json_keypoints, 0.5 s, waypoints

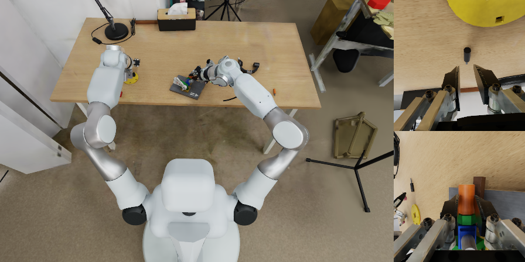R 646 5 45, 51 55 -66, -26 -63 -73, 20. L 745 306 43, 71 -5 -70, 8 100 1, 18. Camera -131 -18 877, 48 -1 -88, 0 -100 1
{"right": {"points": [584.8, -61.1, 124.5, 651.3, 17.4, 59.5, 640.9, -7.9, 30.6]}, "left": {"points": [659.9, 312.0, 126.6, 747.0, 324.8, 42.8, 743.8, 286.7, 42.4]}}

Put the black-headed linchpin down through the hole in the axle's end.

{"right": {"points": [584.7, -61.1, 124.4, 649.8, 13.6, 55.2, 642.5, -4.1, 34.9]}, "left": {"points": [683.6, 314.7, 93.9, 769.3, 327.3, 8.6, 766.4, 289.3, 8.6]}}
